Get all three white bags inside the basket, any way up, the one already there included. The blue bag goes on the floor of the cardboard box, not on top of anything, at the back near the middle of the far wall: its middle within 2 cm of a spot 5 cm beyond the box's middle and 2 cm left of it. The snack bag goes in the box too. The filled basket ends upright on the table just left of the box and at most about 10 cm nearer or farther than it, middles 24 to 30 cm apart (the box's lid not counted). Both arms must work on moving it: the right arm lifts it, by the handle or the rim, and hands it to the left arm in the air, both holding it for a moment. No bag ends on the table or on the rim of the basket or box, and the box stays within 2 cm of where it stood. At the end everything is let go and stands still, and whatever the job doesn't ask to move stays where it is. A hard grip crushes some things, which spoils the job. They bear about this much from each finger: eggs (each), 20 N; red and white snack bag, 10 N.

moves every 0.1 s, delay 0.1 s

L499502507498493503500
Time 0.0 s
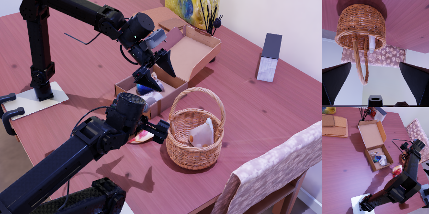C540 R487663438530546583411482542088 L502662475566564461548504587088

L498504513495486505500
L497506518494481507500
L498506519494480507500
L498506519493480508500
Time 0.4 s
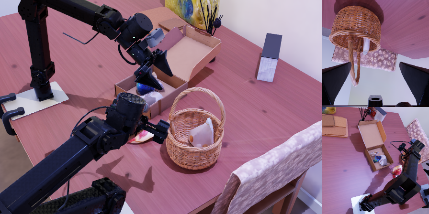C540 R487663438530546583411482542088 L501664479567567468533511594088

L497506519493480508500
L497506519493479508500
L497505519494479507500
L497506519494479507500
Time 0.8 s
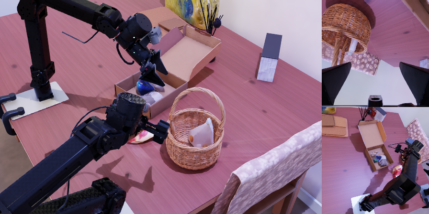C540 R487663438530546583411482542088 L500666486567571479508521597088

L497506520494480507500
L497506520494480507500
L497506520494479507500
L496507520494479508500
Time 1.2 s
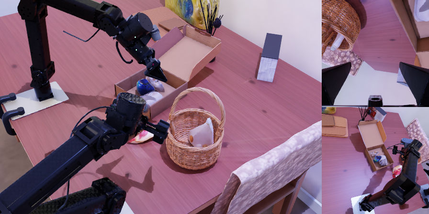C540 R487663438530546583411482542088 L498668492565576490481528594088

L496507520494479508500
L495508520494480508500
L495508520495480508500
L495507520495479508500
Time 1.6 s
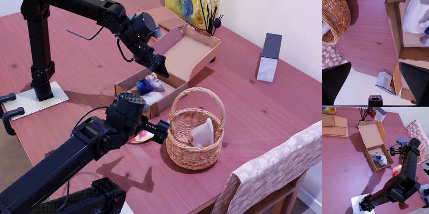C540 R487663438530546583411482542088 L497670499558581499456533584088

L495507520495479508500
L495508520495479508500
L495508521495480508500
L494508520495480508500
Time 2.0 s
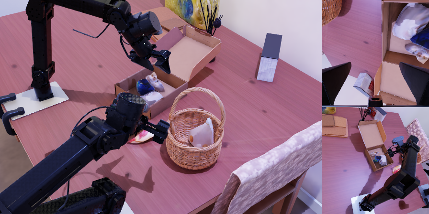C540 R487663438530546583411482542088 L496672505550586506434534567088

L494508520495479508500
L493508520495479508500
L493508520495479509500
L493508520495480509500
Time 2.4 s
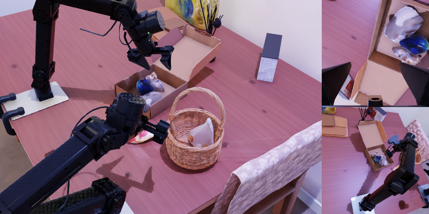C540 R487663438530546583411482542088 L495674511540591510417531545088

L492508519495480509500
L492508518494480509460
L492508518494480509460
L491509518494480509474
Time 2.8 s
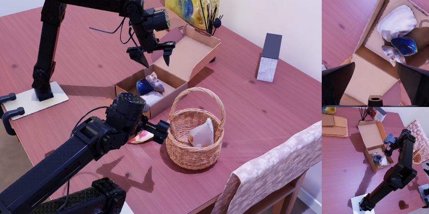C540 R487663438530546583411482542088 L494675518529595512406526521064

L491509517494480509493
L491509517494481509500
L491508517494481510500
L490508517494480510500
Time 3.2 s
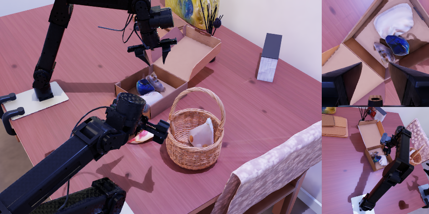C540 R487663438530546583411482542088 L492678525518598509402518495048

L490508516494480510500
L490508515494480510500
L490508515494480510500
L489509514494480510500
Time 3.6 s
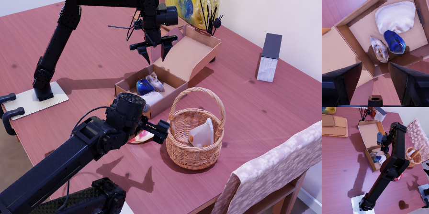C540 R487663438530546583411482542088 L491680531507600504405508470048

L490509512494481510500
L490511512494482510500
L490513512494483510500
L490510508496489508500
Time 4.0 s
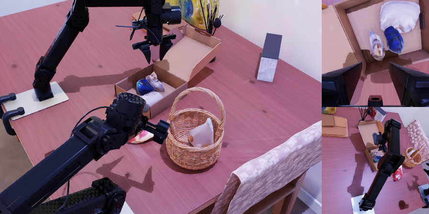C540 R487663438530546583411482542088 L490682536498600497415497448048

L492511503499495505500
L494512500500499503500
L496512500
L497509501
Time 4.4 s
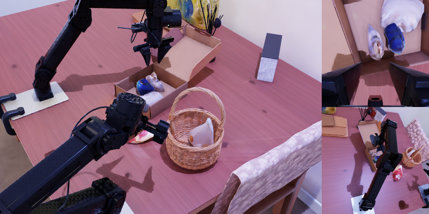C540 R487663438530546583411482542088 L488687537495600495419492442048

L496508501
L496508501
L496508501
L496507501
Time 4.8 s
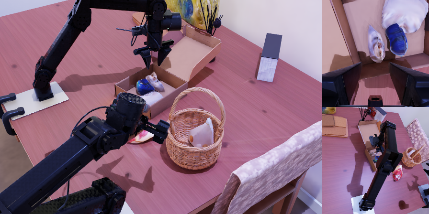C540 R487663438530546583411482542088 L489690538495600495419493442048

L496504501
L496502501
L495501501
L495501501
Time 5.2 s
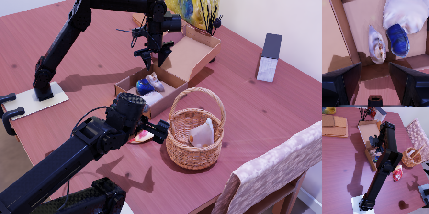C540 R487663438530546583411482542088 L489691538495600495419493442048

L495500501
L495500501
L495500500
L497501501
L498500501
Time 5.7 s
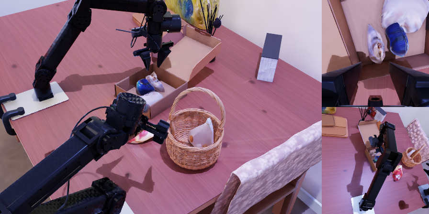C540 R487663438530546583411482542088 L488691538494600494419492442048

hold
hold
hold
hold
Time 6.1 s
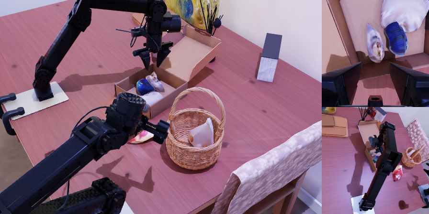C540 R487663438530546583411482542088 L487691538493600495419492442048

hold
L500510499
L500520499
L501526499
L502527499
L503521499
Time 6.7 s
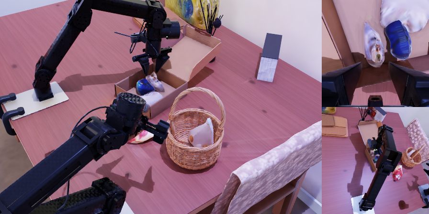C540 R487663438530546583411482542088 L486699538492599494419490442048

L504515499
L503513499
L501513499
L502509499500500499495
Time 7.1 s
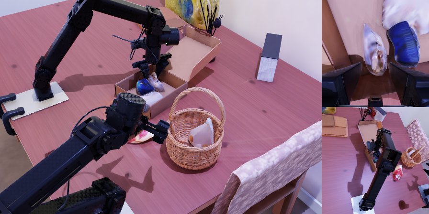C540 R487663438530546583411482542088 L486704538493600495419491442048

L502504499500500499495
L502502499500500500491
L502501499500500500491
L501501499500500500491
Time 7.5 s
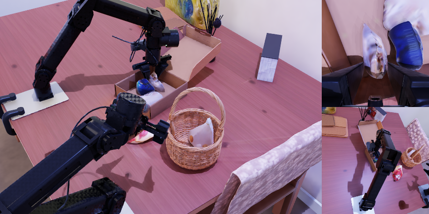C540 R487663438530546583411482542088 L486706538493600495419491442039

L501501499500500500491
L501501499500500500491
L501501499500500500491
L500501499500500500491
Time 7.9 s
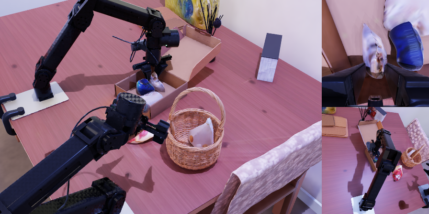C540 R487663438530546583411482542088 L486706538493600495419492442032

L500501499500500500495
L501501499499500500495
L500491499499500500495
L500481499499500500506
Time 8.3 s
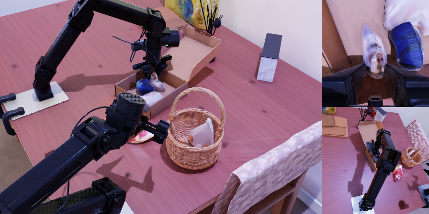C540 R487663438530546583411482542088 L487706538493600495419492442031

L499465499
L497453499
L495452499
L493457499
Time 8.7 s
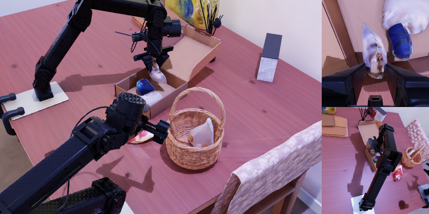C540 R487663438530546583411482542088 L488693537494600495419493442031

L493475499
L494490499
L496499500
L498499500
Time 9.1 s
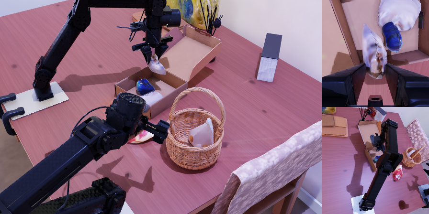C540 R487663438530546583411482542088 L487685537493600495419492442031

hold
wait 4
R508500491500506500500 L500494489504506498500
R517500483500512500500 L500490478507513496500
R521501477500516500500 L502486470509518495500
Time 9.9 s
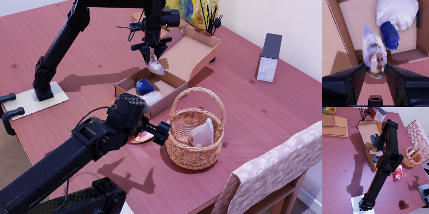C540 R490663436535546582414482547088 L486684535493600497417492445031

R522501476500516501500 L503486470510519494500
R522501476500516501500 L502487472511519494500
R522501476499516500500 L502487473511519494500
R521499475500516500500 L503487472511519494500
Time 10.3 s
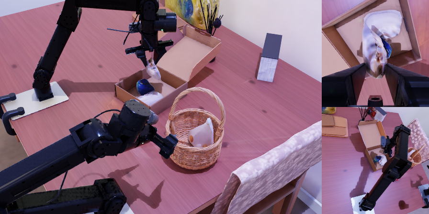C540 R499663427553546571427482566088 L486679522500600508406503467031

R521499474500517500500 L503486472511519494500
R519499474500516500500 L504486472512520494500
R518498472500517499500 L504486472512520494500
R516498470500517499500 L505487472511519494500
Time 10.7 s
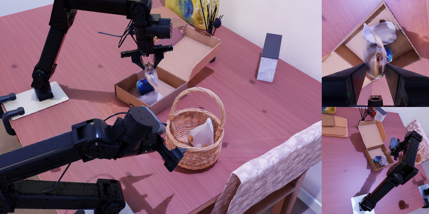C540 R507663416568547556445481582088 L486674510510598519401511493032

R515498470500517499500 L506486472511519494500
R512499470500517500500 L507486472511519493500
R511499469500517500500 L508487472512519493500
R509499467499518500500 L510487471512519492500
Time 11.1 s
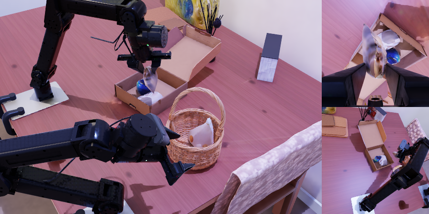C540 R513663404580546539466481592088 L487670498521594527403516520032

R507499466499518500500 L511487470512519492500
R505498465500518500500 L512488468512518492500
R504498466500517500500 L513489467513517492500
R502498480500510500500 L510492479509511493500
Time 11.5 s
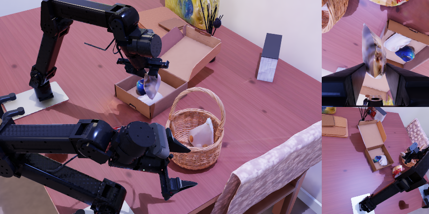C540 R516663391587547517490482598088 L490666485535588532413519545033

R503499481500509499500 L511493479509510493500
R504498474500513499500 L515490475511512492500
R503498479499510499500 L512492479509510493500
R503500480500510500500 L511493477509511494500
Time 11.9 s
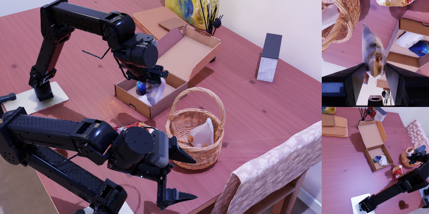C540 R517663382589546504505482598088 L493664475546582534422519560033

R503500475500512500500 L515491474511513492500
R503500481500510500500 L512493479509510493500
R501500491500505500500 L512494475509511493500
R501501498 L517491473511513491500
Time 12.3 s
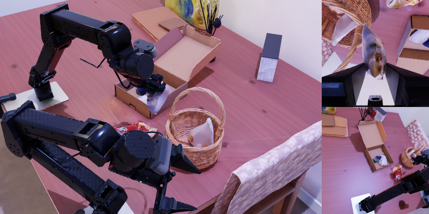C540 R518662375589546493517483597088 L496662466555576534433516572033

L514493478509510492500
L512493475509511493500
L516490472510513491500
L513492478508510492500
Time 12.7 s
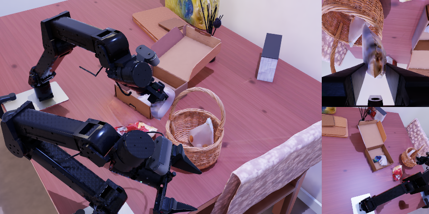C540 R518663375589546492517482597088 L500661457565569532446512583032

L516497478508510493500
L523499478509511492500
L531509486507508493500
L533516494503503495500
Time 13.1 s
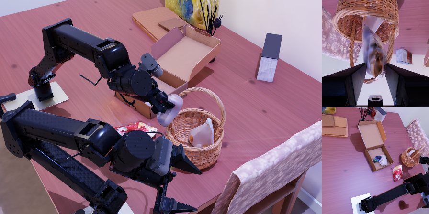C540 R518663375589546492518482597088 L506662448573562529459506591032

L530516500500500496500
L525519499500499497500
L521522494499500497500
L513515493
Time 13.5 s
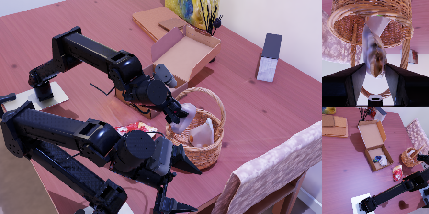C540 R518663375589546492518482597088 L515669449574560529460504592032

L511514493
L512512494498500497500
L512516494499500497500
L509510496
